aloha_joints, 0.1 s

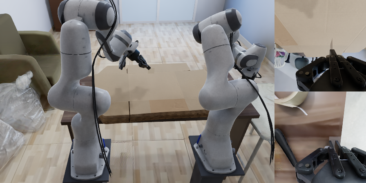R joints 14 46 -52 -120 56 136 104, 437 -658 16, 1 1 -100, 0 -100 -1, 12. L joints -14 14 -8 -125 -65 135 118, 515 -25 182, 0 -71 -71, 100 0 -1, 1. Camera -691 105 895, 80 -4 -60, -5 -100 0
[-0.238, 0.239, -0.142, -2.182, -1.139, 2.354, 2.053, 0.01, 0.245, 0.795, -0.909, -2.095, 0.977, 2.371, 1.807, 0.14]

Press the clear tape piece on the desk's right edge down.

[-0.238, 0.239, -0.142, -2.182, -1.139, 2.354, 2.053, 0.00, 0.234, 0.822, -0.902, -2.069, 0.965, 2.364, 1.821, 0.14]
